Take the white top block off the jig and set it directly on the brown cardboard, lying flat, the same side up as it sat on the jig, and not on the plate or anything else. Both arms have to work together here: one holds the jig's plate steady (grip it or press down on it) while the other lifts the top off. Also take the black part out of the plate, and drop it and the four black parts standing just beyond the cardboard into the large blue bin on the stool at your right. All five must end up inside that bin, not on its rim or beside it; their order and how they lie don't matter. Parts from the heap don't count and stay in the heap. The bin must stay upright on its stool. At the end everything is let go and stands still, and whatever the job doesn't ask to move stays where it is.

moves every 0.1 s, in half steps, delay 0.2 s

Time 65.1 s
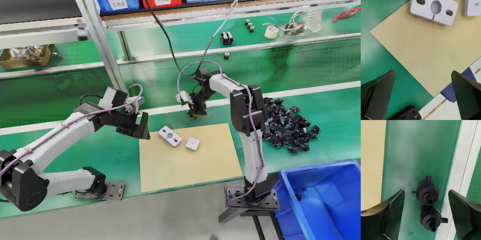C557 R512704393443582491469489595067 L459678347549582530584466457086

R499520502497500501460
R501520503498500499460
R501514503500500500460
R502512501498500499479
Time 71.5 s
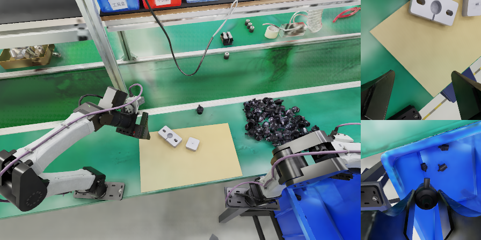C557 R631682307502592538599503487033 L459678347549582530584466457086

R508476475491508495490
R511476471491510495490
R513474471491510495490
R514474469491512495490
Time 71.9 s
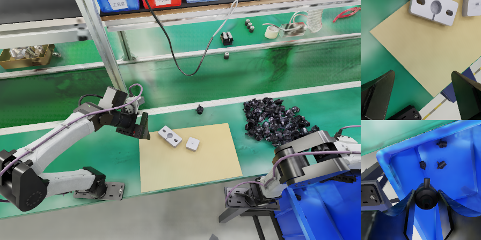C557 R633682305503593537599503484033 L459678347549582530584466457086

R511474474491510495490
R506476478491508495535
R503476483491506495535
R503476483491506495528
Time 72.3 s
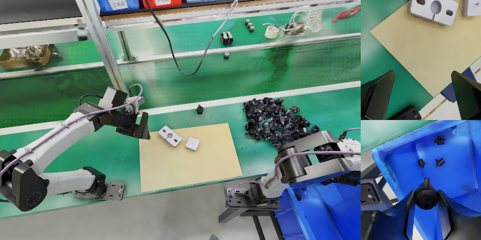C557 R634682303504593536598503481038 L459678347549582530584466457086

R502476485493504496500
R502476485493504496500
R499478486495504497500
R493486489
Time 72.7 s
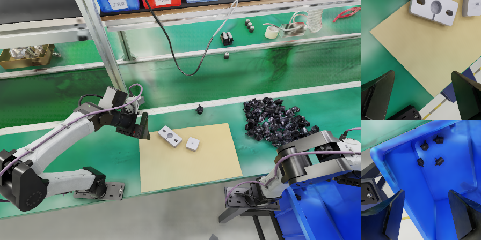C557 R635681302506593535598501481067 L459678347549582530584466457086

R493490493
R494492499
R497492501
R502494501
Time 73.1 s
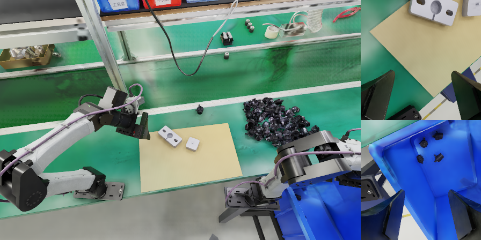C557 R634680301506594533598501479067 L459678347549582530584466457086

hold
hold
hold
hold
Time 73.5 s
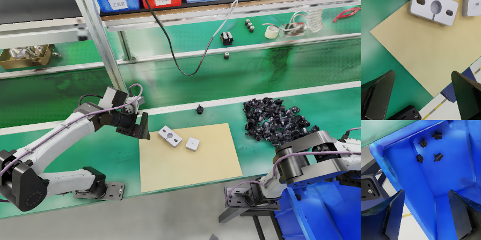C557 R634679301507594533598500479067 L459678347549582530584466457086

R502502504
R506504513498498499500
R509506527498496496500
R516510543497494493500
R522514563498490492500
R526518579497490489500
R527524594497490489500
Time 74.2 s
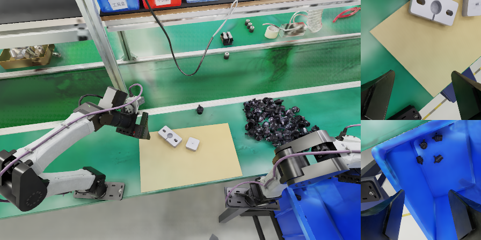C557 R635679306507594533598499482067 L459678347549582530584466457086

R524530611498490487500
R517532625501490487500
R508532641503492483500
R492534655508492484500
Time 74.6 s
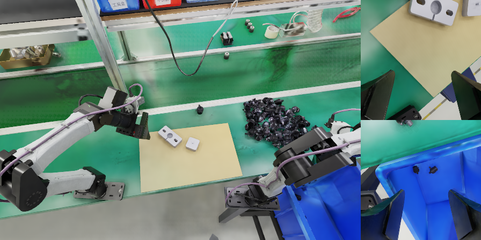C557 R635681323508594533600494492067 L459678347549582530584466457086

R476536666512492484500
R454538674516492486500
R432538676519492488500
R409534679523494489500
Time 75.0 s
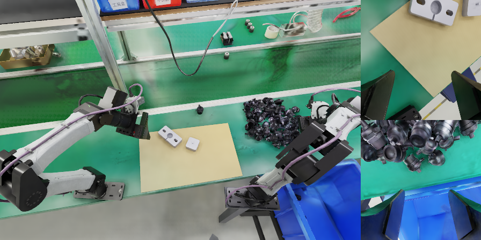C557 R629683348511592538599487503067 L459678347549582530584466457086

R388532675527494491500
R367528667531494495500
R348526656532494501500
R332522641535494505500
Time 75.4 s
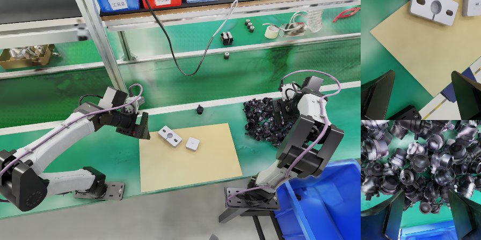C557 R609685375508587549598483514067 L459678347549582530584466457086

R319518623536494510500
R311514605536494515500
R310512585533496518500
R311510567532496520500
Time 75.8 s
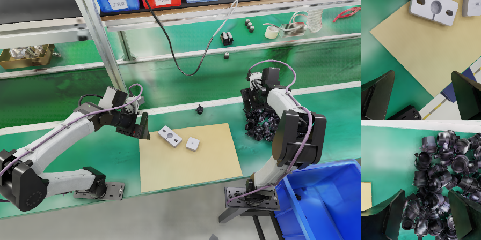C557 R577686393498579561596485522067 L459678347549582530584466457086

R315510549529496522500
R329508534526496523500
R345506523523498524500
R368506513521498523500
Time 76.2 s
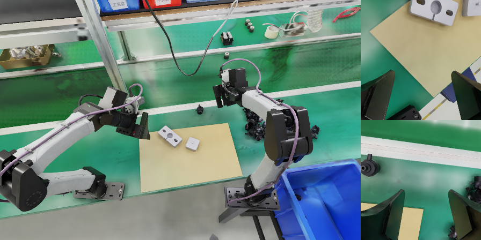C557 R545686399484571568595492530067 L459678347549582530584466457086

R390506508518500520500
R417508505516500517500
R445510509512502512500
R472514511509504508500
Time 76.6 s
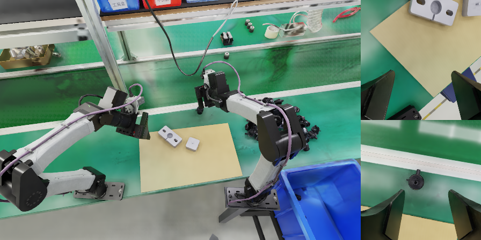C557 R526685398474565572594500534067 L459678347549582530584466457086

R487516513507506504500
R493518512506504501500
R493518512507504500500
R492518509507502500500
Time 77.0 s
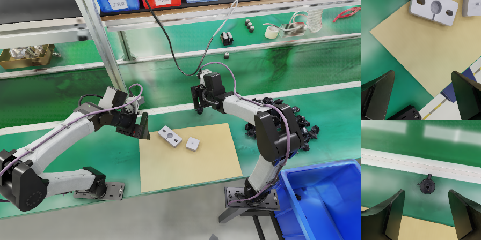C557 R523685398473563573594502533067 L459678347549582530584466457086

R492516509507502500500
R492514509
R494502510506500501500
R496494510506500501500
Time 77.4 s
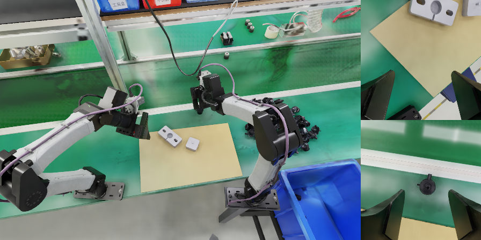C557 R523687398474563573595501532067 L459678347549582530584466457086

R497492505
hold
hold
hold
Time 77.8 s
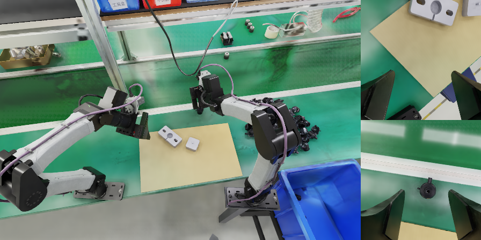C557 R522687400474561575595501532067 L459678347549582530584466457086

hold
R503522502498500496500
R509542505495500490500
R509564505491500488500
R508572502488500488500
R505558503492498490500
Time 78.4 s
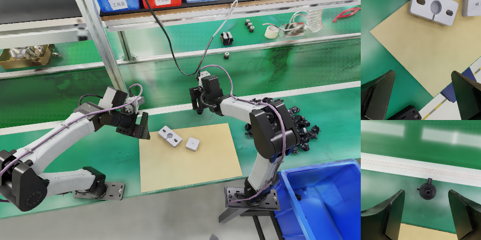C557 R523691400476563574595500531067 L459678347549582530584466457086

R503544502495498492500
R502534504497498493500
R502532504496498495500
R502530501496498495500
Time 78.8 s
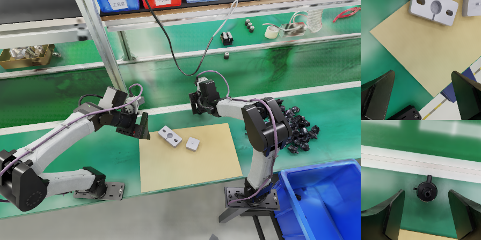C557 R523700400478567571595499531067 L459678347549582530584466457086

R502522501
R501516503
R501518503498498496500
R502520501
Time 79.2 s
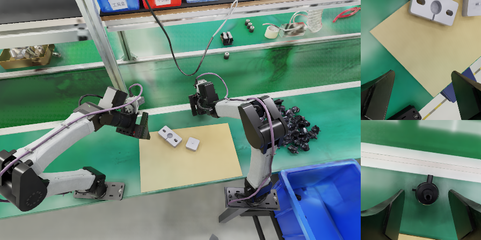C557 R523703400479569570595498531067 L459678347549582530584466457086

R503522499498498496460
R502518501499498497460
R502514501499498497460
R502512501499498497479
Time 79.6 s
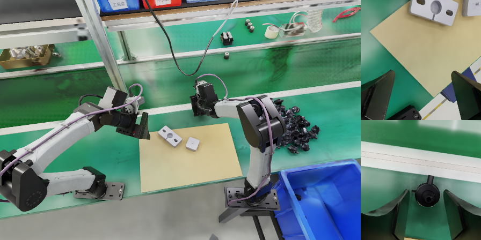C557 R523705400479569569595498531033 L459678347549582530584466457086

R503512499499498497480
R503512499499498497480
R503512499
R503512499
